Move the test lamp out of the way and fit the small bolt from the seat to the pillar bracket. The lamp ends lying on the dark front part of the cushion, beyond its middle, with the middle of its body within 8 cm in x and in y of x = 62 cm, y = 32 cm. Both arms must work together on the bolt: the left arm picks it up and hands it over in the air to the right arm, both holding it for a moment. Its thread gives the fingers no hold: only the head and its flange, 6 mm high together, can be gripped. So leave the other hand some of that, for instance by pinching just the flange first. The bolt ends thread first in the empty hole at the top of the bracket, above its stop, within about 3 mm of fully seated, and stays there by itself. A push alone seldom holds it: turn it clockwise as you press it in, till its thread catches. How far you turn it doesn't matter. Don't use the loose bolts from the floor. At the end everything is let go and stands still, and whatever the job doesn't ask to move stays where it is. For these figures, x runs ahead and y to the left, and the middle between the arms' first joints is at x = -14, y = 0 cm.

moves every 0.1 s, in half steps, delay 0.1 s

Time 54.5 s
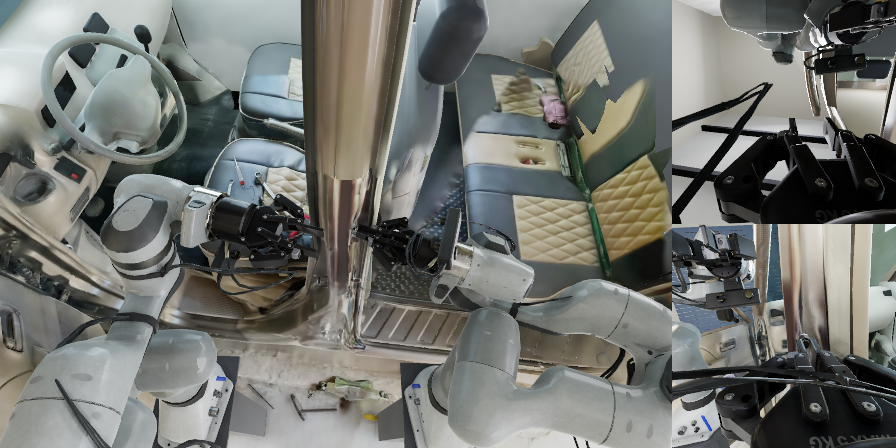C560 R514674348406497533532516593009e654675273 L496640323596500473527500596035e422637223

R490500505478500505491
R490500505478498505491
R500500500500500500491
R500500500500500500491
R502502510
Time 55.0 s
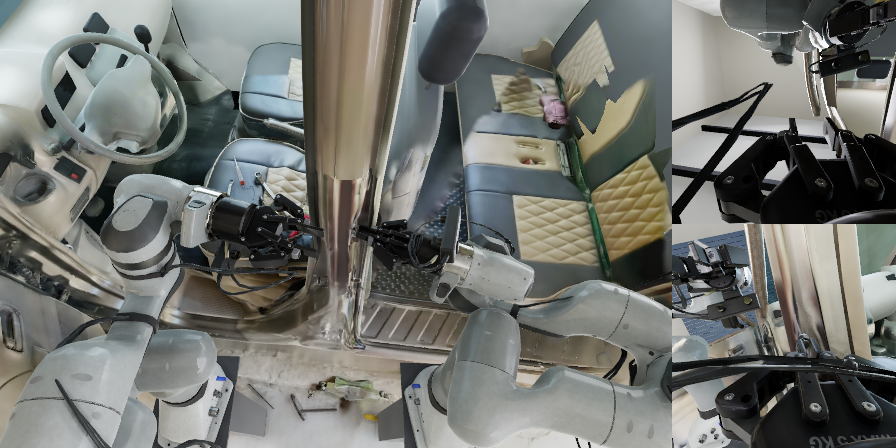C560 R514674348406497533531526591009e654674272 L496640323596500473527500596035e422637223

R502502510
R502502510
R504502508
R504502508
R504502508
R508502508
R510502506
R510502506
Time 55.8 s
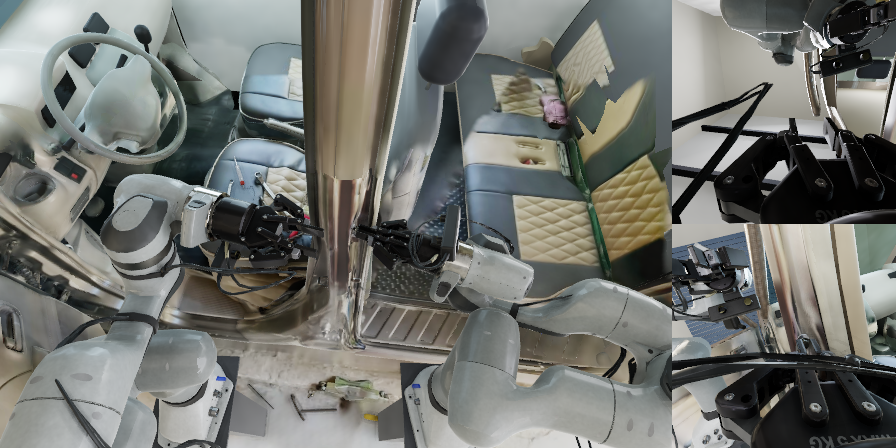C560 R514674348405497532530527591009e654674273 L496640323596500473527500596035e422637223

R510502506
R510502506
R510502506
R510502506
R510502506
R510502506
R510502506
R510502506
R510502506
R510502506
R510502506
R510502506
R506502508
R500502510
R500502510500502500514
R502502510500502500510
R502502510500502500509
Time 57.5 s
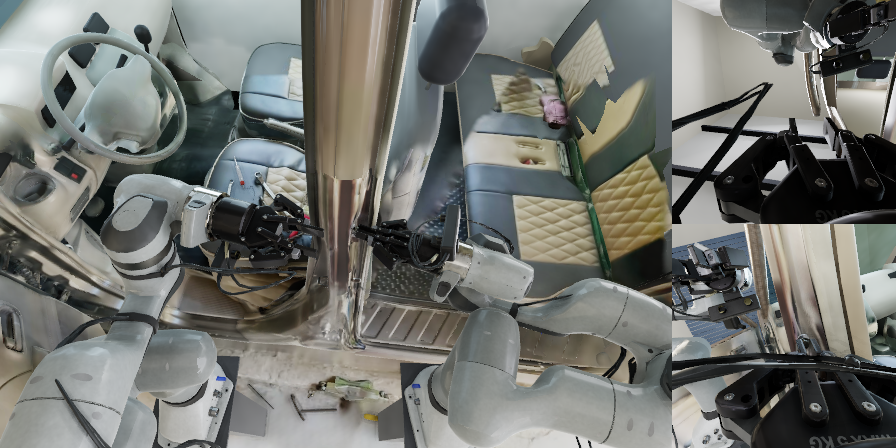C560 R515674349406497533531527591019e654674274 L496640323596500473527500596035e422637223

hold
hold
hold
hold
hold
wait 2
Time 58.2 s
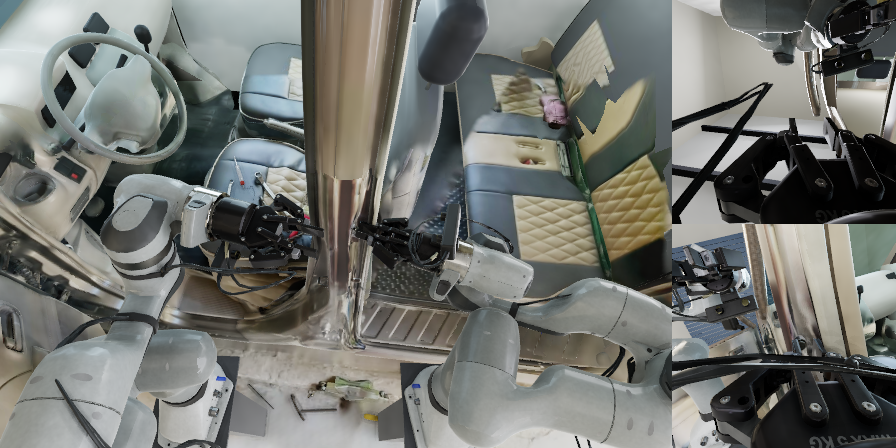C560 R514674349406497533531527591019e654674272 L496640323596500473527500596035e422637223

R508502496
R518502493
R535502488
R543500484e487474447
R533498482e490488457
R523498487
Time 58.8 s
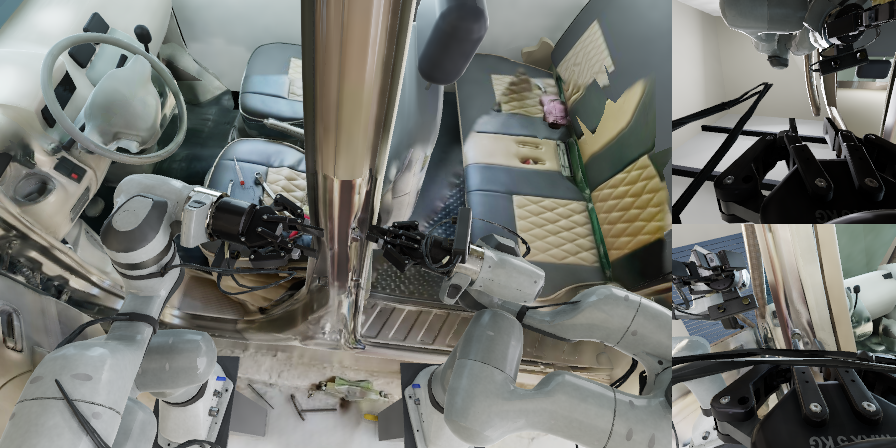C560 R522674347406497534532527591019e652670266 L496640323596500473527500596035e422637223

R517498489
R515502489
R519500489e497504480
R515500487e499512482
R514498491
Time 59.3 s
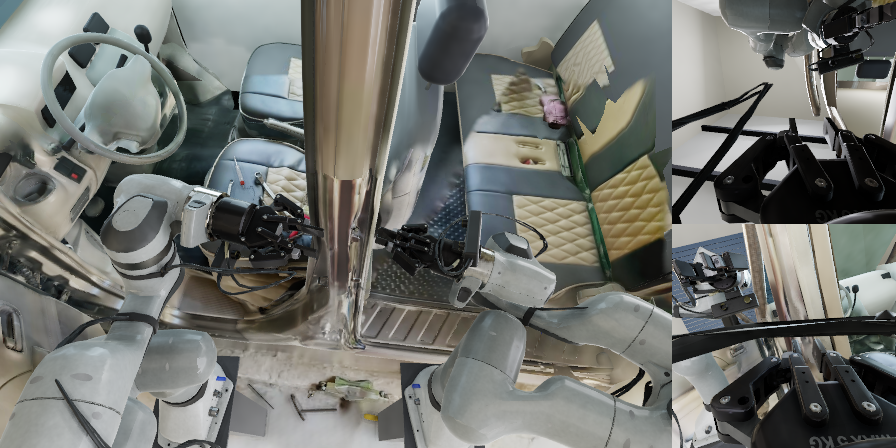C560 R526674346406497534532527591019e651669261 L496640323596500473527500596035e422637223

R513500489
R508500490
R506500492
R500500492
R498500494e502504502
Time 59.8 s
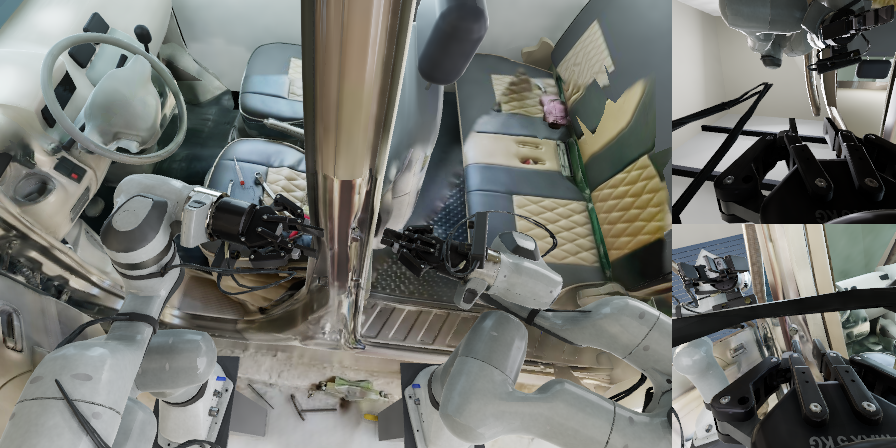C560 R528674345406497534532527591019e650670258 L496640323596500473527500596035e422637223

R498502494e502504502
R500500494
R500498494
R500500494
R500500494
R500500494
R500500494
R500500494
R500500496
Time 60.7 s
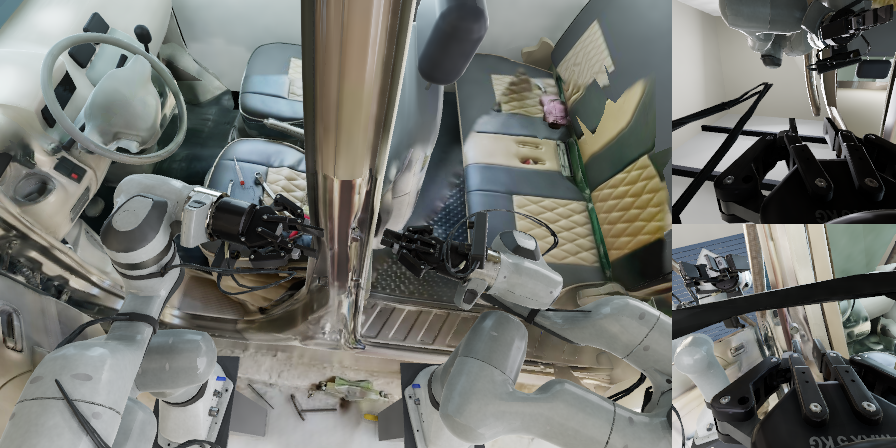C560 R527674345406497533531527591019e650671258 L496640323596500473527500596035e422637223

hold
hold
hold
hold
hold
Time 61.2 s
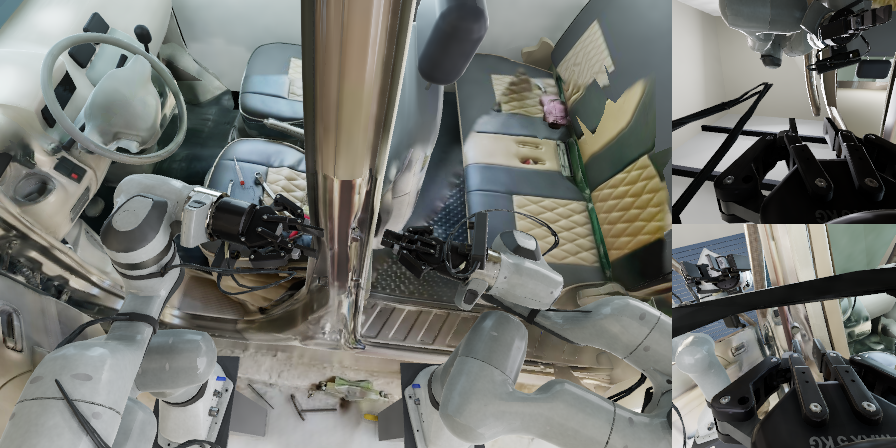C560 R528674345406497533531527591019e650671258 L496640323596500473527500596035e422637223

hold
hold
hold
hold
hold
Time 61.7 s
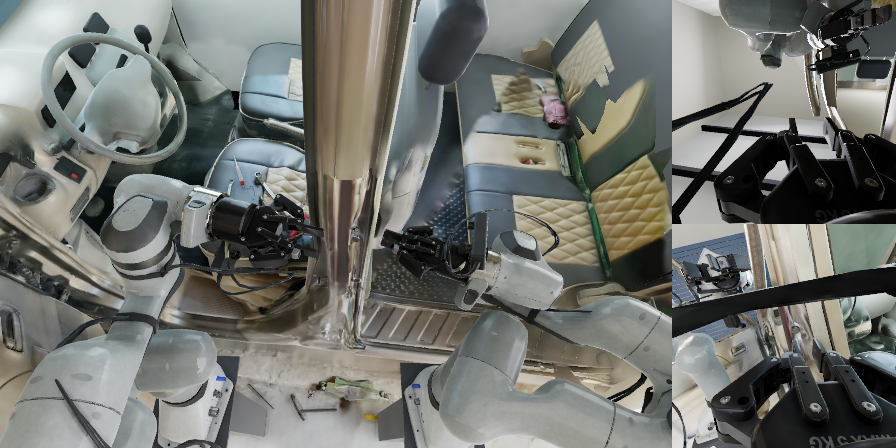C560 R528674345406497533531527591019e650670258 L496640323596500473527500596035e422637223

hold
hold
hold
hold
hold
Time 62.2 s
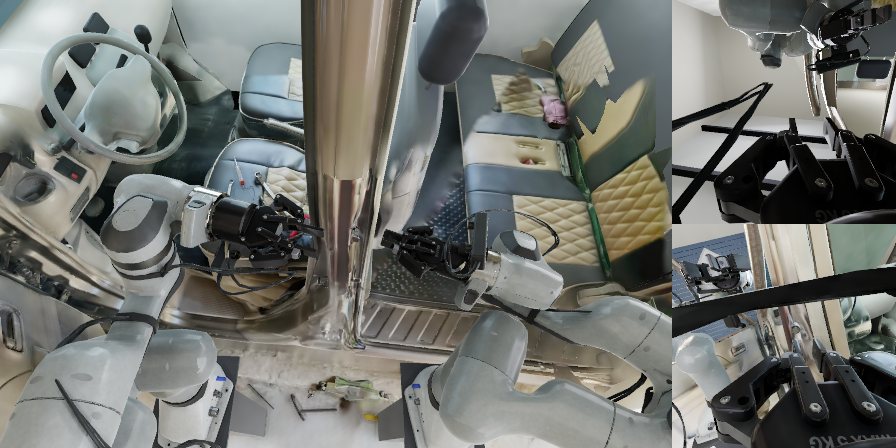C560 R528674345406497533531527591019e650670258 L496640323596500473527500596035e422637223

done
